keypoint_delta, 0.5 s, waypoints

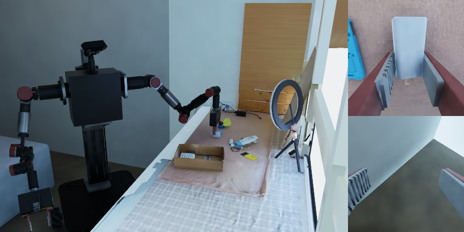R -600 934 1120, 33 68 -66, -90 3 -42, 70. L 272 806 1891, 0 100 1, -33 1 -94, 25. Base. Head 28 46. Camera 843, 0 34 94, 100 0 0

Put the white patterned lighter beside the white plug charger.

R500500500 L500502500495500487505500513 B500500500
